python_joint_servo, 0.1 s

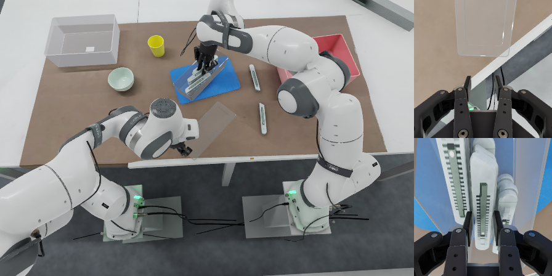R joints 23 38 9 -78 16 112 77, 565 35 67, -22 26 -94, -78 -63 0, 28. L joints -40 -41 -23 -162 -18 123 -3, 169 136 91, -1 0 -100, -66 -75 1, 41. Camera -156 20 1026, 37 0 -93, -4 -100 -2
right.servo_j([0.401, 0.659, 0.164, -1.364, 0.281, 1.949, 1.339])
right.gripper.move(0.028)
left.servo_j([-0.691, -0.713, -0.407, -2.835, -0.314, 2.144, -0.055])
left.gripper.move(0.041)

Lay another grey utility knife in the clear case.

right.gripper.move(0.041)
